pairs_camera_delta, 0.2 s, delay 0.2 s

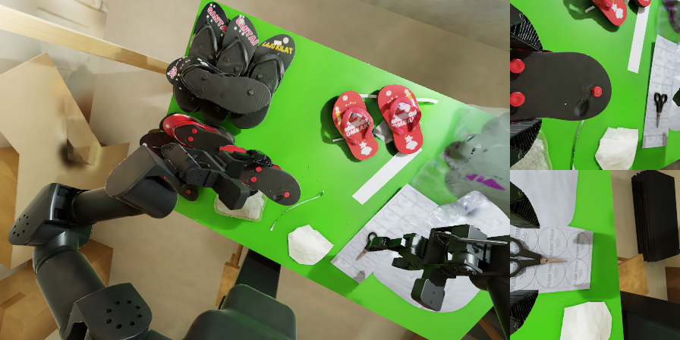R 379 249 710, -20 37 91, -84 -54 3, 72. L 18 18 670, 67 13 73, -45 85 27, 77. Camera 781, -20 23 -95

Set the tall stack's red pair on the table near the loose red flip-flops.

R: position x=+0 y=+0 z=+0 grip=+1 | L: position x=+63 y=+2 z=+4 rotation rx=+0.0 ry=+0.6 rz=+1.8 grip=-22
